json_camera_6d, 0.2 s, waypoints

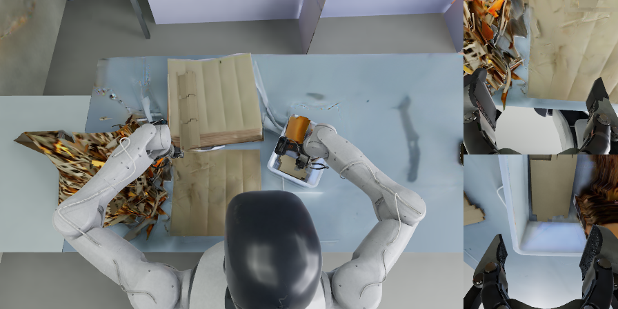R 284 23 1225, -9 29 95, 39 -87 31, 86. L -249 9 1169, -1 25 97, 99 -11 4, 100. Camera 1338, -1 -34 -94
{"right": {"position": [0.284, 0.023, 1.225], "rotation": [-0.916, -0.399, 0.033, 0.389, -0.869, 0.306], "gripper": 0.086}, "left": {"position": [-0.249, 0.009, 1.169], "rotation": [-0.119, -0.961, 0.248, 0.993, -0.113, 0.037], "gripper": 0.100}}

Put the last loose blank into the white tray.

{"right": {"position": [0.282, 0.022, 1.223], "rotation": [-0.916, -0.399, 0.029, 0.389, -0.870, 0.302], "gripper": 0.085}, "left": {"position": [-0.250, 0.010, 1.169], "rotation": [-0.118, -0.962, 0.248, 0.993, -0.112, 0.037], "gripper": 0.100}}
